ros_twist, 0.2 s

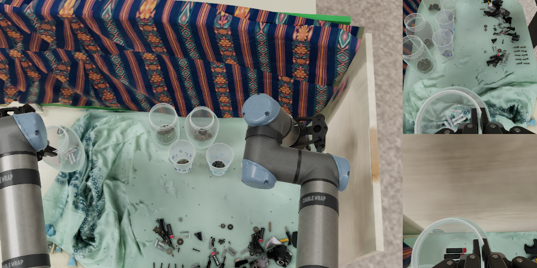R 523 -281 259, 0 -52 -85, -100 0 0, 6. L 447 358 364, 0 -52 -85, -100 0 0, 7. Camera 72 -32 1459, 38 3 -92, 8 -100 0

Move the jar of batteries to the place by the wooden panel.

right_twist: {linear: {x: 0.000, y: 0.000, z: -0.059}, angular: {x: 0.00, y: 0.00, z: 0.00}}
right_gripper: {position: 0.000}
left_twist: {linear: {x: 0.000, y: 0.000, z: 0.000}, angular: {x: 0.00, y: 0.00, z: 0.00}}
left_gripper: {position: 0.000}
